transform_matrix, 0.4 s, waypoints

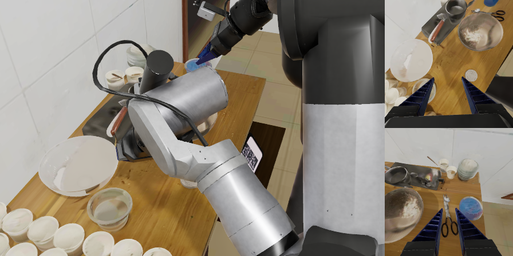R 351 -248 120, 70 16 -70, 25 -97 2, 33. L 291 144 116, 44 -40 -80, -74 -66 -7, 73. Camera 0 586 636, 31 -69 -65, -91 -41 0
right matrix: 0.671 0.247 0.699 0.351 0.189 -0.969 0.161 -0.248 0.717 0.024 -0.697 0.120; gripper: 0.033
left matrix: 0.506 -0.744 0.437 0.291 -0.630 -0.665 -0.402 0.144 0.589 -0.072 -0.805 0.116; gripper: 0.073

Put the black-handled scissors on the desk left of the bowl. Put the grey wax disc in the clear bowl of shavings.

right matrix: 0.830 0.338 0.444 0.330 0.300 -0.941 0.156 -0.248 0.470 0.004 -0.882 0.047
left matrix: 0.253 -0.957 0.145 0.231 -0.858 -0.291 -0.423 0.089 0.447 -0.018 -0.894 0.048; gripper: 0.072
